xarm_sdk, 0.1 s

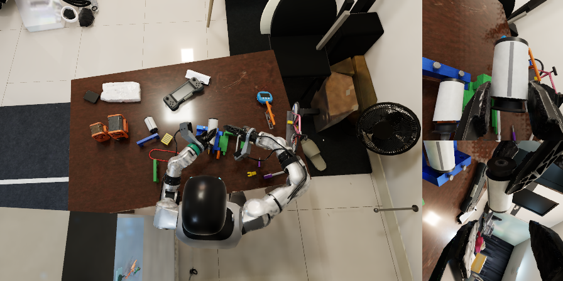R 344 -70 181, 44 83 -34, -9 41 91, 54. L 345 2 149, 76 -59 -27, -22 -63 75, 40. Camera 1 -12 1078, 31 2 -95, 1 -100 -1
right.set_servo_cartesian([344.3, -70.1, 181.1, 110.4, 14.5, 157.7])
right.set_gripper_position(586)
left.set_servo_cartesian([344.7, 1.6, 149.5, 110.0, -37.2, 39.9])
left.set_gripper_position(430)

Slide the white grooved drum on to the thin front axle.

left.set_servo_cartesian([340.9, -9.8, 155.4, 109.7, -34.9, 38.2])
left.set_gripper_position(0)
